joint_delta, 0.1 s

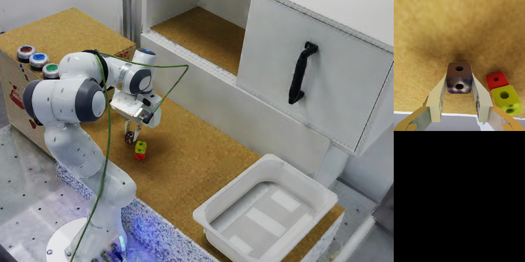R joints 1 -26 27 -150 16 111 53, 276 172 41, -25 -4 -97, 16 -99 0, 35. Camera -634 -852 1275, 59 47 -66, 67 -74 7

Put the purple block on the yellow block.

R509461477541475413449465
